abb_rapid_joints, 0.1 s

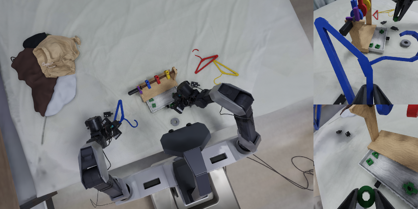R joints 34 113 -53 -11 14 -8, 302 -60 136, 12 56 -82, 69 -64 -33, 23. L joints -1 95 -36 -8 -29 60, 307 248 175, 29 -49 -82, -90 -42 -7, 9. Camera 173 82 1302, 14 -5 -99, -34 -94 0
T_ROB_R: MoveAbsJ [34.2,113.2,-52.8,-10.7,13.5,-7.9], vmax, fine, tool0;
T_ROB_R: g_MoveTo 23.3;
T_ROB_L: MoveAbsJ [-0.8,94.8,-35.9,-7.9,-29.1,59.8], vmax, fine, tool0;
T_ROB_L: g_MoveTo 8.8;

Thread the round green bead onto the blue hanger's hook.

T_ROB_R: MoveAbsJ [32.0,108.2,-54.1,-5.3,21.8,-12.7], vmax, fine, tool0;
T_ROB_R: g_MoveTo 0.0;
T_ROB_L: MoveAbsJ [-7.3,94.1,-41.1,-8.3,-33.2,71.3], vmax, fine, tool0;
T_ROB_L: g_MoveTo 0.0;
